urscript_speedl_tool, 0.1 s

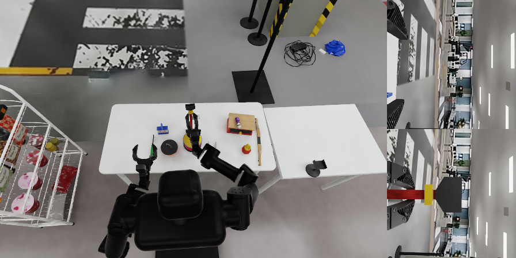R -7 1110 735, -15 -13 98, 99 -3 15, 16. L -295 1154 554, -9 -12 99, 99 4 9, 84. Camera 1395, 1 87 49, 100 -1 0

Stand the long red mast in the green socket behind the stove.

speedl(in_tool([-0.028, -0.011, 0.005, 0.00, 0.14, 0.05]), a=5) # right
rq_move(255) # right
speedl(in_tool([0.000, 0.000, 0.000, 0.00, 0.00, 0.00]), a=5) # left
rq_move(0) # left
